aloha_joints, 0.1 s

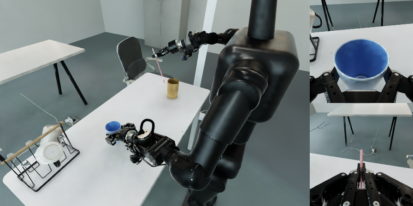R joints 48 -49 43 101 93 -24 29, 522 -223 331, 84 26 -47, 25 -96 -9, 6. L joints -11 16 -58 -75 -43 5 -11, 483 240 102, 89 -18 -43, -19 -98 0, 75. Camera 5 635 736, 40 -68 -61, -86 -51 0
[-0.192, 0.283, -1.007, -1.312, -0.748, 0.096, -0.195, 0.86, 0.832, -0.849, 0.742, 1.767, 1.620, -0.425, 0.506, 0.07]

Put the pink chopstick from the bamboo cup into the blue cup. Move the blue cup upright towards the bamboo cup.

[-0.236, 0.247, -0.963, -1.290, -0.719, 0.098, -0.170, 0.39, 0.856, -0.772, 0.711, 1.774, 1.572, -0.414, 0.520, 0.00]
